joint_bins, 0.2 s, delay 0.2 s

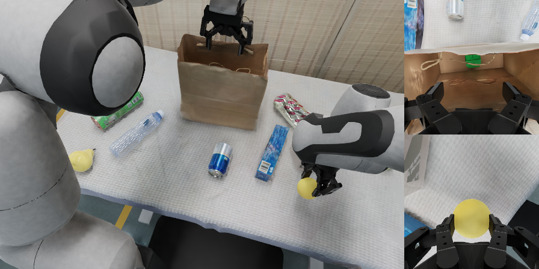R joints 7 -5 -3 -156 1 139 18, 348 -219 112, -21 -1 -98, -84 -52 18, 48. L joints -3 15 -10 -99 2 111 121, 610 115 304, -3 0 -100, 1 100 0, 85. Camera -15 6 811, 52 15 -84, 28 -96 1

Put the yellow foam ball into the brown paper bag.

130 127 131 138 133 116 141 25 135 113 133 111 113 129 117 255
